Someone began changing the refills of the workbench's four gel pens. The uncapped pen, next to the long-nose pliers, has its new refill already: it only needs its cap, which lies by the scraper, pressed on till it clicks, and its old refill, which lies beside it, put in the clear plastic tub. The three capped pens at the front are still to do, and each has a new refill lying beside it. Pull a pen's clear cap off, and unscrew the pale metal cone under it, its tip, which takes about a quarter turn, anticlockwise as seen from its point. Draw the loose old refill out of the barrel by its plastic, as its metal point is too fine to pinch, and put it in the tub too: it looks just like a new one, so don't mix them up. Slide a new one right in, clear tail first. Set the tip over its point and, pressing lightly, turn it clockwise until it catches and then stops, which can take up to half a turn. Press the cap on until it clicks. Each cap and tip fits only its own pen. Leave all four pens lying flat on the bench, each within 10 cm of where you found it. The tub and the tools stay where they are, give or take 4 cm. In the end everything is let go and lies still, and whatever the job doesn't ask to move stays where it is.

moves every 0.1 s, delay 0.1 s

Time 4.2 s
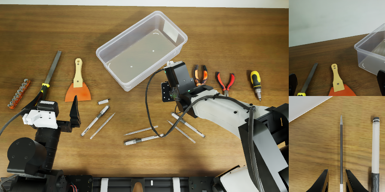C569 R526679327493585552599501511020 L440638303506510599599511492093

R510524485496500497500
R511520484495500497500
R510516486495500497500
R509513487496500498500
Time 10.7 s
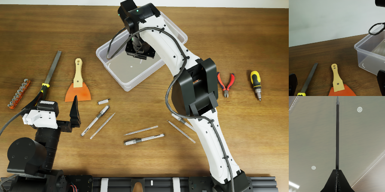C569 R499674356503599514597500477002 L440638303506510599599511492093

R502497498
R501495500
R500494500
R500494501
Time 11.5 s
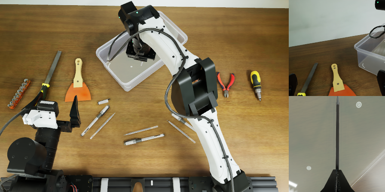C569 R500676354504599511597498478002 L440638303506510599599511492093

R499492502
R499494502
R499497502
hold
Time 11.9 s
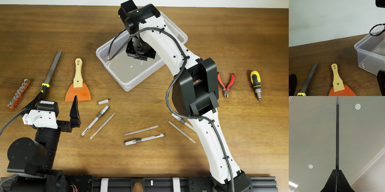C569 R500674355504599513597499478002 L440638303506510599599511492093

hold
hold
R500500500500500500515
R499500500500500500515
R499500500500500500510
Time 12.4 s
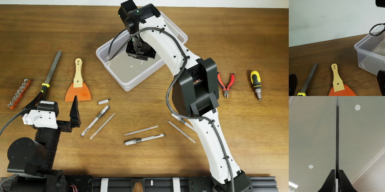C569 R500674355504599513597499478015 L440638303506510599599511492093

hold
hold
hold
hold
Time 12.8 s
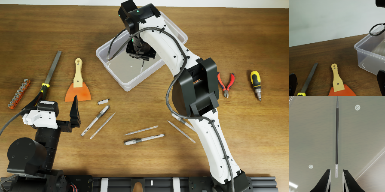C569 R500674355504599513597499478015 L440638303506510599599511492093

hold
R500481501508500499500
R500462502516500497500
R501441499523500495500
R502429498528501494500
R519444489521498494500
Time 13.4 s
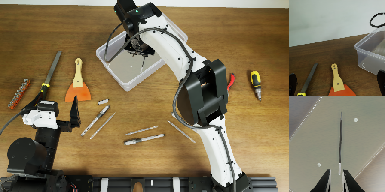C569 R498661357505595532598502480015 L440638303506510599599511492093

R537466480512495494500
R557491469500489493500
R566504463492483494500
R568517463489482496510
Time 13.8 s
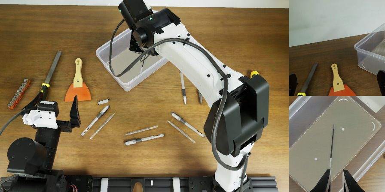C569 R508646349505589546599501487015 L440638303506510599599511492093

R560524463490481499510
R546543464492484500505
R538558466493488500500
R533568467493492499500
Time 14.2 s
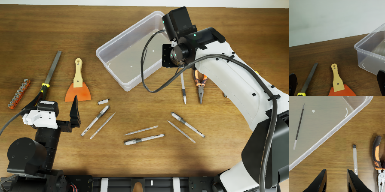C569 R528652339501590543600500499025 L440639303506510599599511492093

R533571468493495499500
R523561475494497500500
R514551481494497500500
R506534488495498501500
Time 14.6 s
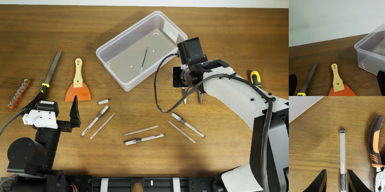C569 R536671332500591541600498503025 L440639303506510599599511492093

R505527488494498500500
R505523488493499500500
R505522488493500500500
R505521488493500500500
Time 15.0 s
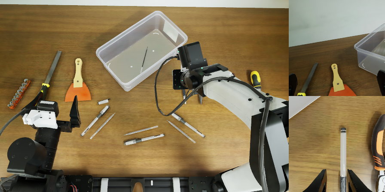C569 R537673332499591542600499505025 L440639303506510599599511492093

R505521488493500500500
R504517490495500500500
R502510495
R500504498
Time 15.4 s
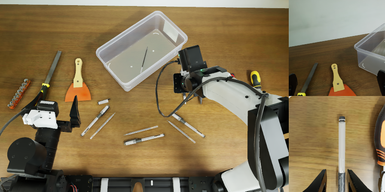C569 R538678330500593538600499504025 L440639303506510599599511492093

hold
hold
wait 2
R502502500
R503504501
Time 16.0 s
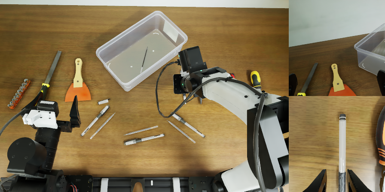C569 R538678329499593538600499505025 L440639303506510599599511492093

R504505501
R504506500
R504506500
R503506500
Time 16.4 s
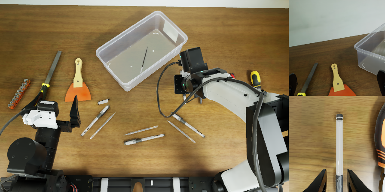C569 R539680330499593538600499504025 L440639303506510599599511492093

R502509500
R501513500
R501514499
R501513498
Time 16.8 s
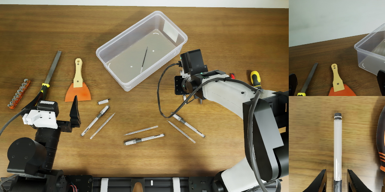C569 R539684330499593538600499504025 L440639303506510599599511492093

R501507498
R500503499
hold
hold
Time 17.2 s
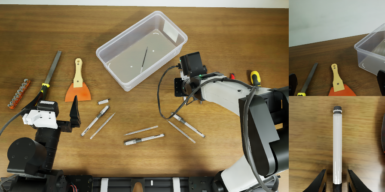C569 R540685329499593537600499504025 L440639303506510599599511492093

R500500500499499500475
R500500500499499500475
R500500500500500500492
R501500500500500500492
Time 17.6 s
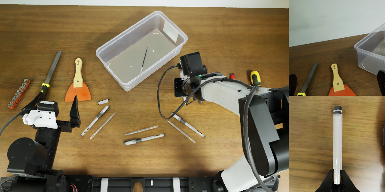C569 R539686329499593537600499505009 L440639303506510599599511492093

R501500500500500500492
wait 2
R501490500
R500480500
R497477499500512500492
R493476502502523501492
R488478505505536501492
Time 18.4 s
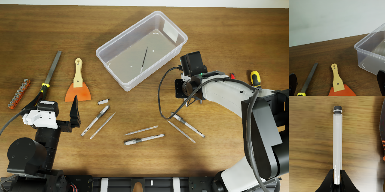C569 R540685326501595532600499501009 L440639303506510599599511492093

R484478506507544501492
R484480508508550501492
R486485508508553501492
R487488507509554500492
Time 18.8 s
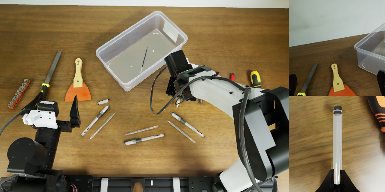C569 R536682323515595527594496465009 L440639303506510599599511492093

R485487507510554500492
R484487508511554500492
R484488508512554501492
R487494509512542501492
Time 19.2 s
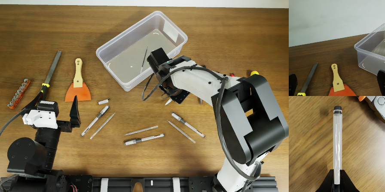C569 R533681322530594515565492425008 L440639303506510599599511492093

R488498509511529501492
R491501507509516500492
R493502507507508500492
R493502507506504499492
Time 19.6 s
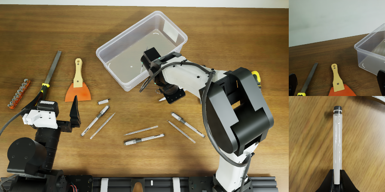C569 R531684322533594511541496409008 L440639303506510599599511492093

R495504507505502499492
R496502505504502498492
R496499504504501498492
R496498503504501499492
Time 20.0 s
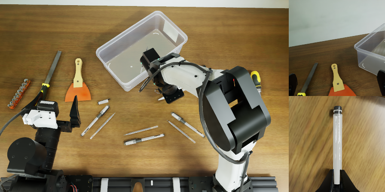C569 R531685323533594512539498408008 L440639303506510599599511492093

R496498503503501499492
R496498502503501499492
R496498501503500498492
R497498502
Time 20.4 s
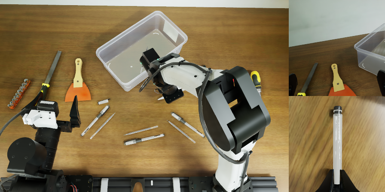C569 R530685323533593513539499408008 L440639303506510599599511492093

R498498502
R500499503
R500498503
R499499502
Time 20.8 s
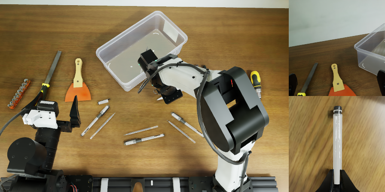C569 R530685323535593514539499408008 L440639303506510599599511492093

R499499501
R499499501
hold
hold
R499499501500500501518 L505507503496507502460
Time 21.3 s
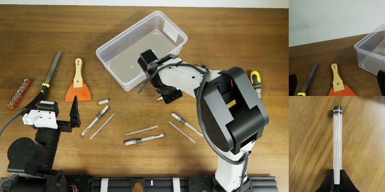C569 R530685323535593514539500408008 L440639303506510599599511492093

R499499501500500501518 L510513505492514505460
R499499501500500501513 L516518507489521507460
L523515506490527508477
R499487501 L526510505491530509489
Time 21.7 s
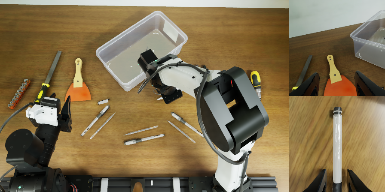C569 R530685323535593514539500408025 L440646305515522596598512483037

R499476501 L527505505493531509500
R498471502500486501500 L527502506495531509500
R497470504501472502500 L525502506496531510500
R498473502500452502500 L522502507496530510500
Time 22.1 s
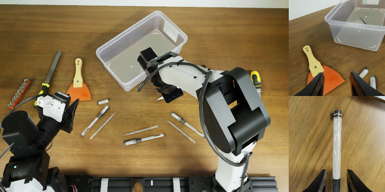C569 R530681324534593516543499410025 L447654307537540584589511455031

R502482496498438499500 L520502508497529510500
R505490491495429495500 L519504508497529509500
R506494490494424493500 L518506508497529509500
R505496491494422493500 L518505509498529509500
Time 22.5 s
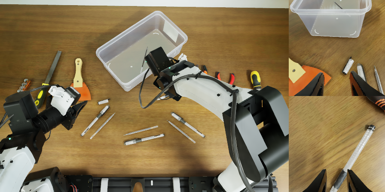C569 R528675326517592535585505447025 L452660308554554564574506433031

R502497490495420494500 L518505510499529509500
R499498490497420496500 L518506510499529508500
R496499489498420499500 L517507511498529508500
R494500489500421502500 L515507511498528507500
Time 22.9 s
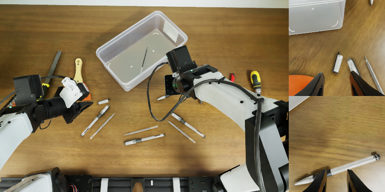C569 R530675326495594535599499516025 L456666309564566540553500415031

R492500489502422505500 L513507511498528507500
R491502489503423507500 L510517510502521505500
R489502494504423509500 L508527510506514503500
R488500498505424511500 L506521504505508502500
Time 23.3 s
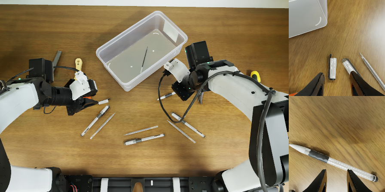C569 R531677323474595519564503577025 L460671312567571520532496405031

R489498500507425513500 L505511498502505501500
R490498502508426515500 L504504495501503500500
R493499503509427515500 L504503496
R494498504509448514500 L504503496
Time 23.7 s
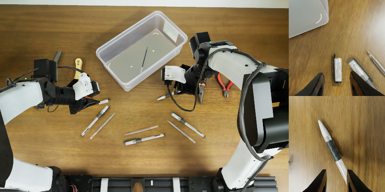C569 R530678322463592490497509600025 L460674313567571520529499404031

R495497504509468512500 L503502497
R496494502505485509500 L502501499
R497494501502493507500
R498496500500497506500
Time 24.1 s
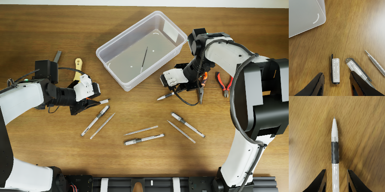C569 R529679323461591484463501593025 L461675313567571519528500404031

R498497499499499505500
R498498499499500504500
R498498499499500503500
hold
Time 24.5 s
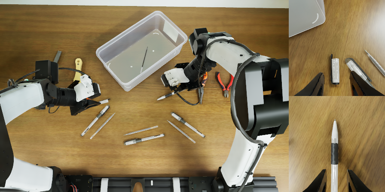C569 R529678323458589483461499592025 L461675312567572519528500404031

hold
hold
hold
hold
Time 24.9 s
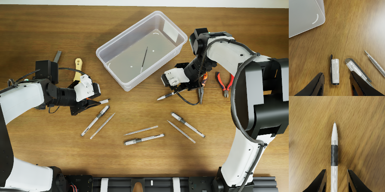C569 R528678323457588482461499592025 L461675312568571519527500404031

R504507500 L502507501499499500494
R506513500 L504514503499497500494
R506518500 L505518502498496499500
R504521498 L503519500496495499500
R502521494 L501517499496496500500
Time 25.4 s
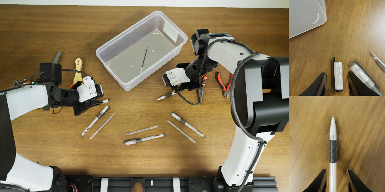C569 R529680325457588483461498592025 L463679314568570521528503404025

R502520490 L500516499496497500500
R502516489 L499513499497497500500
R502511490 L498511498498498501500
R502510490 L498507498498498501500
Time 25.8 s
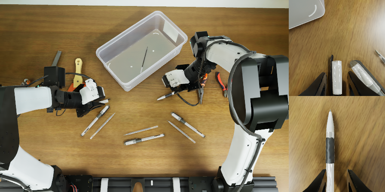C569 R529683325456589484461498592025 L463684313568570521529501404025

R502510490 L498504500
R502510490 L498502501
R502510490 L498501501
R502508492 L498501501
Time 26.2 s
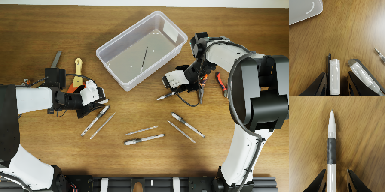C569 R529685324456588483461498592025 L463685313568570521529500404025

R501503496 L498501501
R501502497 L498501501
R501502497 L498501501
R501502497 L498501501
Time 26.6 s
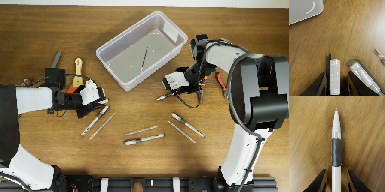C569 R530685323456588482461499592025 L463685313568570521530500405025

R501502497 L498501501
R502502497 L498501501
R502502497 L498501501
R501502497 L498501501
R501502497 L498501501
R501502497 L498501501
R502502497 L498501501
R502502497
R501502497
R501502497
R501502497
R502502497
R502502497
R502502497
R501502497500500498475 L499500501500500501475
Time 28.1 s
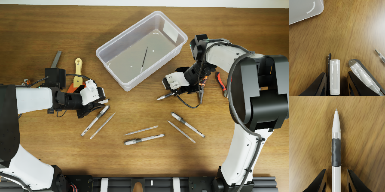C569 R530685323456588482461499592025 L463685313568570521530499405025

R501502497500500498475 L499500501500500500475
R502502500501500498492 L500500499499500499488
R502502501501500498492 L500500499500500499488
R502502501501500498492 L501500499500500499488
R502502501
R502502501 L501500498
R502496501 L501490498
R502490501 L501481499
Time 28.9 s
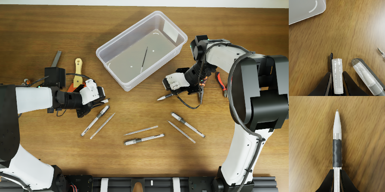C569 R530685322456588482462500592008 L463685314567571521531500405013

R502476501 L503469499500500500490
R502462502 L507457505503500500490
R498452503511503507492 L521444506501499503490
R493445509523506516492 L534439502495498506490
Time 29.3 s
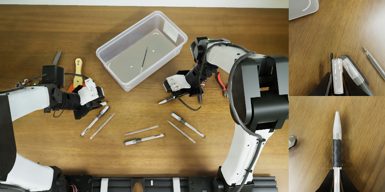C569 R531683319457587477462506592008 L463679310564575516531494405013

R489446499528509525492 L541437497491495508490
R487452488527511531492 L541438497489492509490
R485455482525510534492 L542440495488490509490
R483454479523510536492 L542440495488490510490
